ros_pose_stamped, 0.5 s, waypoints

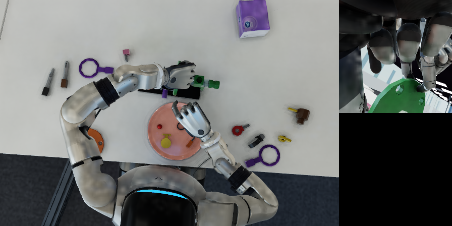R 250 -31 118, 65 34 -68, -36 -64 -67, 37, tips -14 -72 126, -14 -122 125, -1 -82 78, 13 -84 74, 29 -88 66. L 345 -9 135, 28 8 -96, 0 -100 -8, 8, tips 23 80 129, 20 101 128, 20 80 83, 32 82 74, 44 86 63. Camera 132 -11 899, 12 2 -99, 13 -99 0
right_pose: {position: {x: 0.2498, y: -0.0306, z: 0.1179}, orientation: {x: -0.864, y: 0.301, z: -0.274, w: 0.295}}
right_gripper: {position: 0.0369}
right_thumb: {thumb_x: -0.0142, thumb_y: -0.0724, thumb_z: 0.1258}
right_index: {index_x: -0.0142, index_y: -0.1221, index_z: 0.1247}
right_middle: {middle_x: -0.0013, middle_y: -0.0823, middle_z: 0.0778}
right_ring: {ring_x: 0.0131, ring_y: -0.0844, ring_z: 0.0735}
right_little: {little_x: 0.0285, little_y: -0.0884, little_z: 0.0663}
left_pose: {position: {x: 0.3447, y: -0.0085, z: 0.1355}, orientation: {x: -0.989, y: 0.004, z: -0.139, w: 0.041}}
left_gripper: {position: 0.0081}
left_thumb: {thumb_x: 0.0226, thumb_y: 0.0801, thumb_z: 0.1293}
left_index: {index_x: 0.0195, index_y: 0.1008, index_z: 0.1280}
left_middle: {middle_x: 0.0195, middle_y: 0.0801, middle_z: 0.0825}
left_ring: {ring_x: 0.0321, ring_y: 0.0824, ring_z: 0.0742}
left_little: {little_x: 0.0443, little_y: 0.0858, little_z: 0.0632}

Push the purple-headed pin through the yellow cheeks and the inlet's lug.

right_pose: {position: {x: 0.2520, y: 0.0155, z: 0.0723}, orientation: {x: -0.903, y: 0.213, z: -0.308, w: 0.209}}
right_gripper: {position: 0.0402}
right_thumb: {thumb_x: -0.0141, thumb_y: -0.0728, thumb_z: 0.1257}
right_index: {index_x: -0.0141, index_y: -0.1218, index_z: 0.1247}
right_ring: {ring_x: 0.0131, ring_y: -0.0844, ring_z: 0.0734}
left_pose: {position: {x: 0.3463, y: -0.0093, z: 0.1373}, orientation: {x: -0.989, y: 0.002, z: -0.142, w: 0.040}}
left_gripper: {position: 0.0000}
